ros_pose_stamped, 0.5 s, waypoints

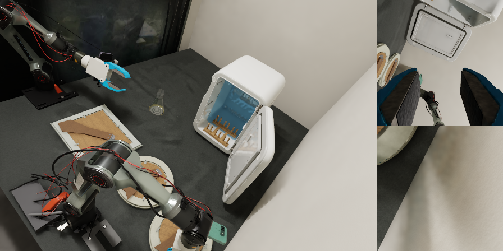R 214 -647 35, 0 -13 -99, 69 -72 9, 25. L 277 60 227, 54 -84 -1, 36 22 91, 49. Camera -44 -707 863, 52 50 -69, 83 -50 27
right_pose: {position: {x: 0.2142, y: -0.6471, z: 0.0351}, orientation: {x: 0.926, y: 0.372, z: -0.023, w: 0.060}}
right_gripper: {position: 0.0250}
left_pose: {position: {x: 0.2774, y: 0.0601, z: 0.2275}, orientation: {x: 0.623, y: 0.343, z: 0.049, w: 0.702}}
left_gripper: {position: 0.0490}

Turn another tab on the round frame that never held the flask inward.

right_pose: {position: {x: 0.2207, y: -0.6406, z: 0.0318}, orientation: {x: 0.925, y: 0.375, z: -0.024, w: 0.052}}
right_gripper: {position: 0.0245}
left_pose: {position: {x: 0.2774, y: 0.0602, z: 0.2278}, orientation: {x: 0.621, y: 0.344, z: 0.046, w: 0.703}}
left_gripper: {position: 0.0492}
